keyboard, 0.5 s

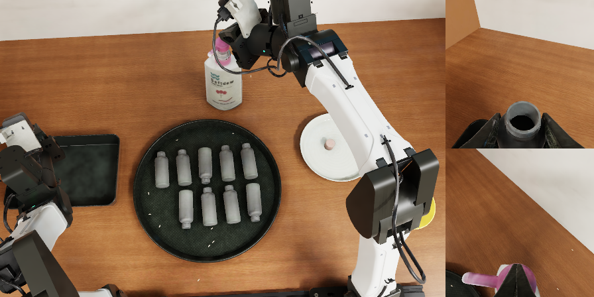R -10 615 492, -71 51 49, 57 0 82, 0. L -441 740 342, -44 30 84, 89 2 46, 30. Camera 891, -2 93 37, 100 2 0

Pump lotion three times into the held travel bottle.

L> a22 f65 w6 q3 x30
